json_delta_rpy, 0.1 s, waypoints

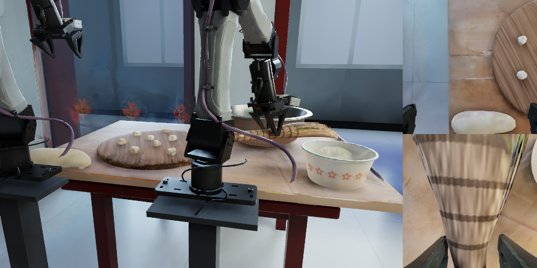R 287 -359 99, 4 -23 -97, -79 -60 11, 40. L 280 277 309, 46 0 -89, 0 -100 0, 90. Camera -507 -332 294, 94 21 -26, 22 -98 0

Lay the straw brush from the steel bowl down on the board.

{"right": {"position": {"x": 3.5, "y": -13.8, "z": -46.9}, "rotation": {"roll": -2.6, "pitch": -0.5, "yaw": 2.1}, "grip": 0.00}}
